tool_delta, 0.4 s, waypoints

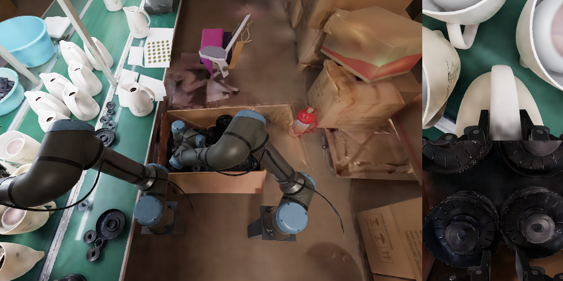R -189 1212 513, -1 98 -18, 100 0 -5, 30. L -917 882 265, -4 100 0, -54 -2 84, 35. Camera 1088, -1 88 47, 100 1 0

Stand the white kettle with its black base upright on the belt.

R497488524500500500499 L514499514501498500466
